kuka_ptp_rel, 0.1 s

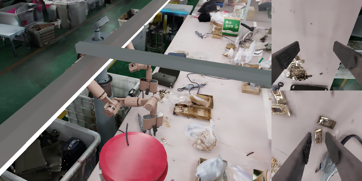R joints -46 92 94 -62 -4 106 48, 548 -295 22, 0 1 -100, -78 -63 0, 30. L joints -124 -111 148 -82 -21 116 20, 399 73 61, 0 0 -100, -100 -4 0, 82. Camera 872 -1534 1286, -28 78 -56, 94 34 0

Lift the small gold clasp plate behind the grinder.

R: PTP_REL {A1 -0.16, A2 -0.01, A3 -0.01, A4 -0.08, A5 0.03, A6 -0.02, A7 0.00}
R: GRIP(28.8)
